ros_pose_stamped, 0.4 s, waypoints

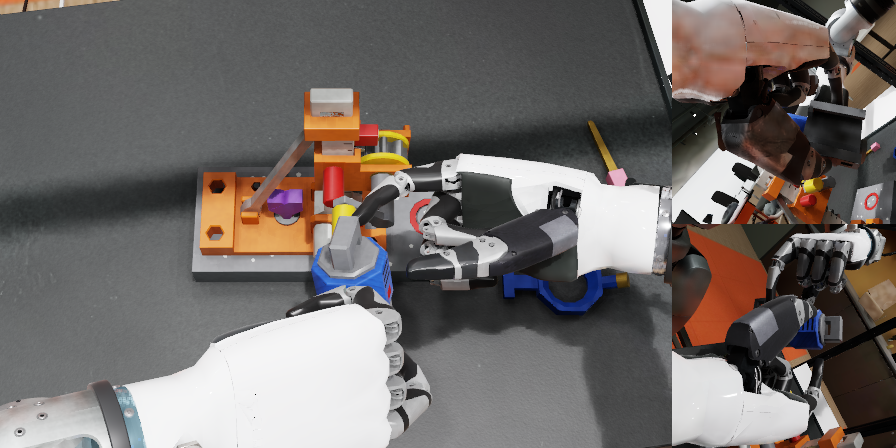R 298 -25 244, -32 91 28, 79 41 -45, 51, tips 11 72 185, 0 139 184, -11 82 116, -28 85 117, -46 87 119. L 240 7 213, 52 -33 -79, 28 94 -21, 51, tips 6 -68 187, -4 -137 182, -16 -83 118, -33 -83 117, -51 -87 118. Camera 94 36 769, 39 -5 -92, -14 -99 0
right_pose: {position: {x: 0.2980, y: -0.0252, z: 0.2439}, orientation: {x: -0.455, y: -0.393, z: -0.293, w: 0.743}}
right_gripper: {position: 0.0514}
right_thumb: {thumb_x: 0.0109, thumb_y: 0.0718, thumb_z: 0.1852}
right_index: {index_x: -0.0002, index_y: 0.1386, index_z: 0.1843}
right_middle: {middle_x: -0.0107, middle_y: 0.0824, middle_z: 0.1163}
right_ring: {ring_x: -0.0281, ring_y: 0.0848, ring_z: 0.1171}
right_little: {little_x: -0.0460, little_y: 0.0872, little_z: 0.1190}
left_pose: {position: {x: 0.2400, y: 0.0072, z: 0.2131}, orientation: {x: 0.102, y: 0.940, z: -0.145, w: 0.291}}
left_gripper: {position: 0.0510}
left_thumb: {thumb_x: 0.0058, thumb_y: -0.0678, thumb_z: 0.1867}
left_index: {index_x: -0.0039, index_y: -0.1371, index_z: 0.1821}
left_middle: {middle_x: -0.0156, middle_y: -0.0832, middle_z: 0.1176}
left_ring: {ring_x: -0.0330, ring_y: -0.0833, ring_z: 0.1168}
left_little: {little_x: -0.0508, little_y: -0.0871, little_z: 0.1180}

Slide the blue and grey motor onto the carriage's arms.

right_pose: {position: {x: 0.2850, y: -0.0022, z: 0.2344}, orientation: {x: -0.456, y: -0.397, z: -0.291, w: 0.742}}
right_gripper: {position: 0.0584}
right_thumb: {thumb_x: 0.0109, thumb_y: 0.0724, thumb_z: 0.1851}
right_index: {index_x: -0.0002, index_y: 0.1380, index_z: 0.1843}
left_pose: {position: {x: 0.2401, y: 0.0072, z: 0.2132}, orientation: {x: 0.103, y: 0.940, z: -0.145, w: 0.291}}
left_gripper: {position: 0.0009}
left_thumb: {thumb_x: 0.0058, thumb_y: -0.0677, thumb_z: 0.1867}
left_index: {index_x: -0.0039, index_y: -0.1369, index_z: 0.1821}
